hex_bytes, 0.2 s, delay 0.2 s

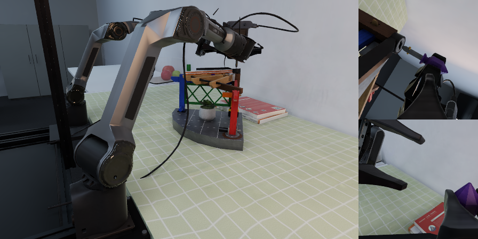R 210 62 890, 20 11 97, 98 -1 -20, 21. L 161 39 948, 80 26 -54, 42 -88 20, 49. Camera 337, 0 34 94, 100 0 0

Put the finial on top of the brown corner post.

7E7801802800800800FFF800800800800800800806
